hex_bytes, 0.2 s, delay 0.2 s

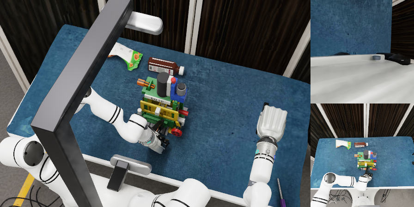R 363 1221 639, -15 84 52, 27 -48 84, 49, tips -14 69 142, -26 133 141, -27 81 80, -45 84 77, -63 89 72. L 20 1440 722, 32 21 92, -9 98 -19, 32, tips 12 76 140, 25 125 139, 30 85 81, 49 88 78, 67 93 74. Camera 1502, 0 87 50, 100 0 0

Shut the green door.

8008008008008008007B18008008008008008008008008008008008008008008007F880F7BA7F18CE82BE60800800800800800800800800800800800800800800800
